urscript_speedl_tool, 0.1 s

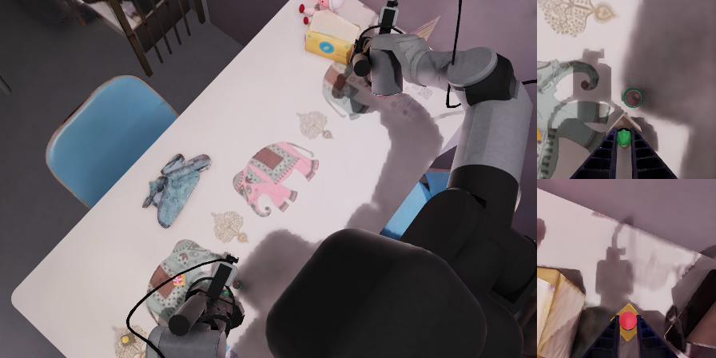R 292 1057 689, 15 71 69, 98 0 -20, 16. L -96 1048 45, 17 91 39, 92 0 -39, 14. Camera 1115, 0 96 29, 100 0 0

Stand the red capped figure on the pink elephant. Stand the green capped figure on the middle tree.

speedl(in_tool([0.005, 0.004, -0.009, 0.00, 0.00, 0.00]), a=5) # right
rq_move(255) # right
speedl(in_tool([0.006, 0.001, -0.028, 0.00, 0.00, 0.00]), a=5) # left
rq_move(255) # left
